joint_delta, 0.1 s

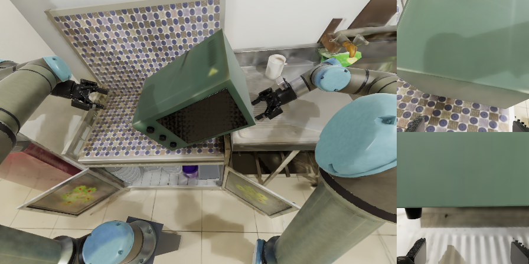R joints 78 -64 87 -84 -46 55, 592 -106 183, -20 77 -61, 98 21 -5, 88. L joints 123 -79 91 -89 -139 -71, 473 532 307, 27 -73 -63, -93 -36 2, 88. Camera 71 1 752, 54 19 -82, 19 -98 -9

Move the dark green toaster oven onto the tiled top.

R502504497504502495500 L510485499502509480500
